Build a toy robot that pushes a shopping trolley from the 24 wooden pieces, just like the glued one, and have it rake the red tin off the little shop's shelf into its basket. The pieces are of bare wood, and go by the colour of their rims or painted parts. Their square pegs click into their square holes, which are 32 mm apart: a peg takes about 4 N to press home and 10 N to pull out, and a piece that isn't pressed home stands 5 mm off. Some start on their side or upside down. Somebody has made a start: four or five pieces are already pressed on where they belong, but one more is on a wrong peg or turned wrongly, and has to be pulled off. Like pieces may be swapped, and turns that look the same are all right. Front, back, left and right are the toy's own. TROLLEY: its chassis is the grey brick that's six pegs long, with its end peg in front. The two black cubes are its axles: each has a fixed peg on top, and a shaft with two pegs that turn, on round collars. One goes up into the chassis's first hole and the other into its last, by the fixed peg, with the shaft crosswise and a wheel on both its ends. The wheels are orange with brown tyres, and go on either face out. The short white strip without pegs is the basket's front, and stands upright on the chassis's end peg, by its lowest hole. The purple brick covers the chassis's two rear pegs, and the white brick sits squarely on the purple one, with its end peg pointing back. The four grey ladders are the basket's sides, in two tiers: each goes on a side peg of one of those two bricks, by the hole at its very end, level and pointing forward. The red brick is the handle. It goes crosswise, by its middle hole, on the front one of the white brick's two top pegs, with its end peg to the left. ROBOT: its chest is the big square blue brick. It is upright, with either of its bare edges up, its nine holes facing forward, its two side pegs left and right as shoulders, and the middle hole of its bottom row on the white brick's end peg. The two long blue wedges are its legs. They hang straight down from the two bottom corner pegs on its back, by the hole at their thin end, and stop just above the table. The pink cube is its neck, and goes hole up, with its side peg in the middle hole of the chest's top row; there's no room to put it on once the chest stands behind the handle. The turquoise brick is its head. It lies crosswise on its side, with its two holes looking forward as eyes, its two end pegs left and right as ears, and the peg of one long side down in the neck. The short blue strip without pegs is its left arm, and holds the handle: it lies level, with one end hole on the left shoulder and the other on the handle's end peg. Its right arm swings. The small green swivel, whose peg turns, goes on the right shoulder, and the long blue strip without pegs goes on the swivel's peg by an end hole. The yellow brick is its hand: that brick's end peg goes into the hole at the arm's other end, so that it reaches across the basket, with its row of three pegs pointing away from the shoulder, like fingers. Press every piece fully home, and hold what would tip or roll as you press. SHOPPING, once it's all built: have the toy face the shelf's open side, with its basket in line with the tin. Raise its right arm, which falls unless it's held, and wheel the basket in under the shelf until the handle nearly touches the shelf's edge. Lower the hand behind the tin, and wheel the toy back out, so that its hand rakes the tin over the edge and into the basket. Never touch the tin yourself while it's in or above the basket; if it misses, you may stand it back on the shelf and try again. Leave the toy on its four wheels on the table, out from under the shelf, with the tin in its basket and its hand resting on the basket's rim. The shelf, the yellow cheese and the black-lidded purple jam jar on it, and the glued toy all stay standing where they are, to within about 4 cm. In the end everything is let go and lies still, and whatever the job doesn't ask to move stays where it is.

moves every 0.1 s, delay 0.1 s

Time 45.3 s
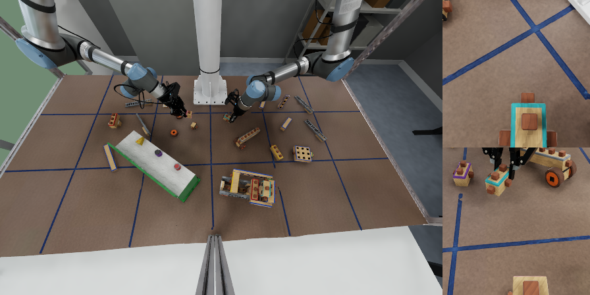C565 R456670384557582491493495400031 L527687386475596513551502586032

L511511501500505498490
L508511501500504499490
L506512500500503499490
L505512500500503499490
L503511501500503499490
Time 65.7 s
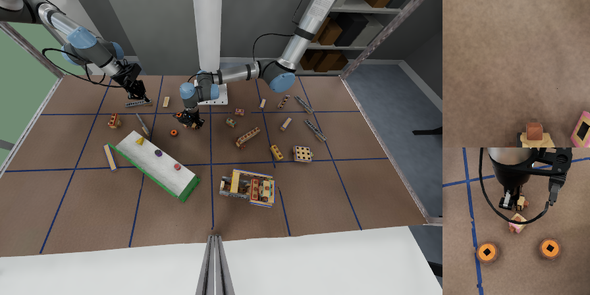C565 R407647387536593495485501401000 L467700381501600499409502542043

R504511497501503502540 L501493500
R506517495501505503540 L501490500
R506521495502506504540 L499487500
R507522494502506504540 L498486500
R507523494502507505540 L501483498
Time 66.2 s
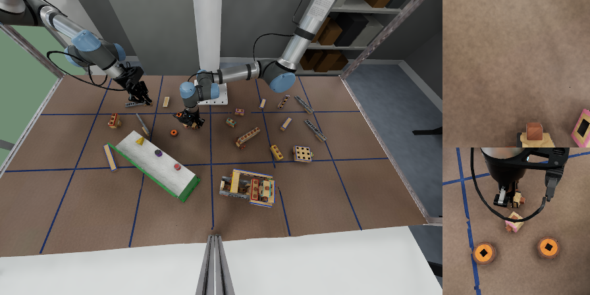C565 R408651386534594495481501402036 L467699381502600499409502542043

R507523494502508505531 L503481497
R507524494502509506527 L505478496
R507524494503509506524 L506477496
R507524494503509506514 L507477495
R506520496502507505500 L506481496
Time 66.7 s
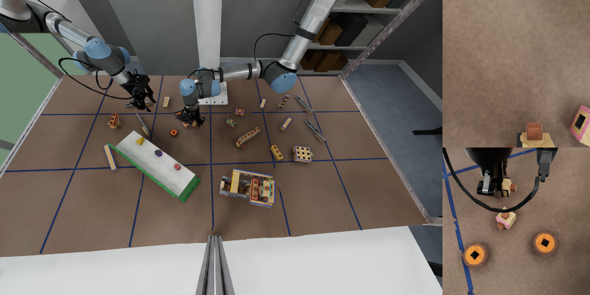C565 R411658384528596494472502404067 L469693380502600499409502542043

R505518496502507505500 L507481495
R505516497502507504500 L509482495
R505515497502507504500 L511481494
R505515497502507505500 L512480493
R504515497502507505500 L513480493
